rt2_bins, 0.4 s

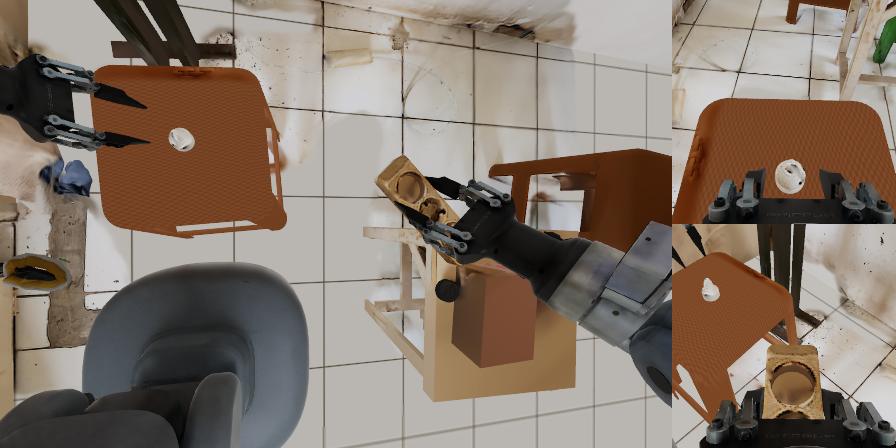R 337 -380 658, 48 47 -74, 70 -71 0, 50. L 441 -1 559, 5 -64 -77, -100 -9 1, 50. Camera 296 -199 1011, 0 -20 -98, 0 -98 20

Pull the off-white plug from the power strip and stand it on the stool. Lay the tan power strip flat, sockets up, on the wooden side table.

0 109 85 139 128 127 102 238 128 140 156 128 128 128 132
